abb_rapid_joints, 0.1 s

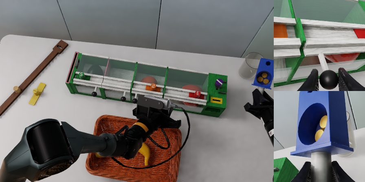R joints -27 112 -34 -44 -59 35, 422 -379 130, 93 20 -30, 7 -92 -39, 20. L joints -57 129 -61 -39 -38 -7, 353 -93 93, 71 -49 -50, -30 -86 42, 18. Camera 20 -35 939, 41 5 -91, 12 -99 0
T_ROB_R: MoveAbsJ [-27.4,111.9,-34.3,-44.3,-59.2,34.8], vmax, fine, tool0;
T_ROB_R: g_MoveTo 19.9;
T_ROB_L: MoveAbsJ [-56.5,129.4,-60.6,-38.7,-37.7,-7.1], vmax, fine, tool0;
T_ROB_L: g_MoveTo 17.5;

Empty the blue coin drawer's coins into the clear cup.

T_ROB_R: MoveAbsJ [-26.2,116.0,-41.5,-40.9,-59.6,32.5], vmax, fine, tool0;
T_ROB_R: g_MoveTo 6.4;
T_ROB_L: g_MoveTo 11.3;
